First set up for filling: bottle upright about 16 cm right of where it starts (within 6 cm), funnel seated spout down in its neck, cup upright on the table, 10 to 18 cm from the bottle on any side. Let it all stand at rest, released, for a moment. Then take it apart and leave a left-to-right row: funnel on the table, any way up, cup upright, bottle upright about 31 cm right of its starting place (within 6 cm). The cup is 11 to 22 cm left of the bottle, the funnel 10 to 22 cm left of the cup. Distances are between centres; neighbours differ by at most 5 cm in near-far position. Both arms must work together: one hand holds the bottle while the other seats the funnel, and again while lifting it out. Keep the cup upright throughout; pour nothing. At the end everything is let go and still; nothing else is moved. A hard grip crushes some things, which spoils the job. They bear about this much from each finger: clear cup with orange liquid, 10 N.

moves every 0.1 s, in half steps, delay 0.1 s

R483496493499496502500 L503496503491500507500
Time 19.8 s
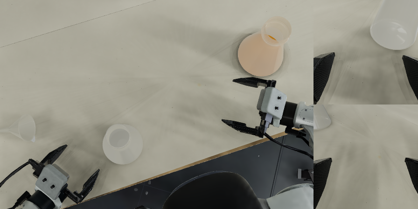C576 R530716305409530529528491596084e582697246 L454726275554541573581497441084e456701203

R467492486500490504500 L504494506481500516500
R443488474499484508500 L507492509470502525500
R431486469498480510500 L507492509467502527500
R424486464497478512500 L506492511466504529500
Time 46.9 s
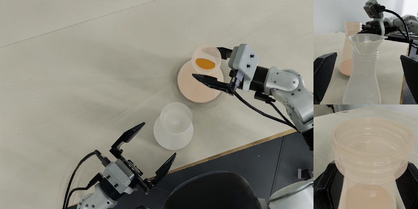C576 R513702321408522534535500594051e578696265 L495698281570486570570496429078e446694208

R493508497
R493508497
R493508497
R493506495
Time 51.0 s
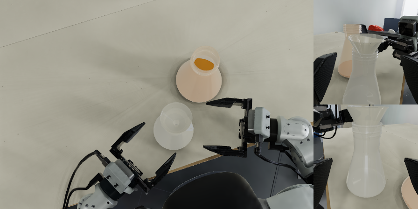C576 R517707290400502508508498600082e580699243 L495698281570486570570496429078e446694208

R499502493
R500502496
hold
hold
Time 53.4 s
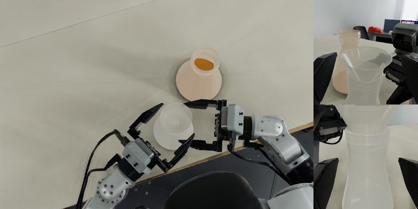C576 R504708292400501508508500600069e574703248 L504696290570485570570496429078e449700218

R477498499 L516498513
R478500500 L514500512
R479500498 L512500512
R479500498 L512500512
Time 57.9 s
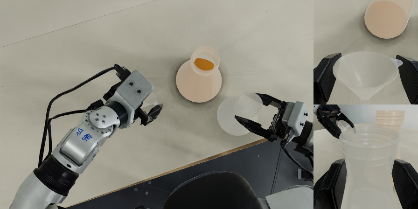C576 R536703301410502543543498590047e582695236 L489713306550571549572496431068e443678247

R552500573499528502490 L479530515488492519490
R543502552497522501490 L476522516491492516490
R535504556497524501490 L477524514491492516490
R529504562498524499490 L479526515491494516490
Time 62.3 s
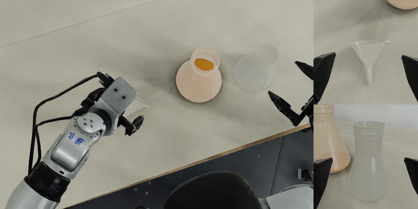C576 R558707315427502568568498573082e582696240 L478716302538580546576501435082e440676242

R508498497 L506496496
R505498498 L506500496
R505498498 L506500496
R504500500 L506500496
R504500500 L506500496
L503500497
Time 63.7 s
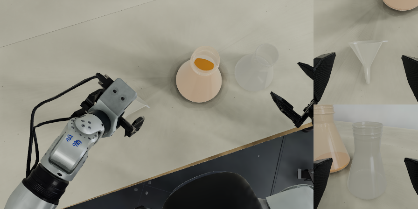C576 R559707315427502569569499573082e582696239 L478715301540579546576499435082e440675241

hold
hold
hold
hold
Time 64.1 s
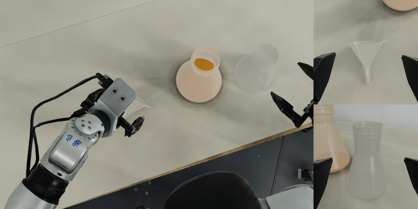C576 R559707315427502569569499573082e582696239 L478715301540579546576499435082e440675241

hold
hold
hold
hold
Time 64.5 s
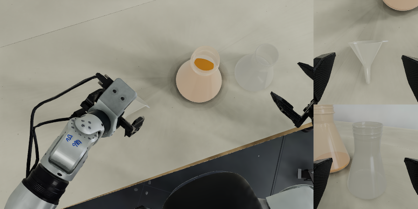C576 R559707315427502569569499573082e582696239 L478715301540579546576499435082e440675241

done
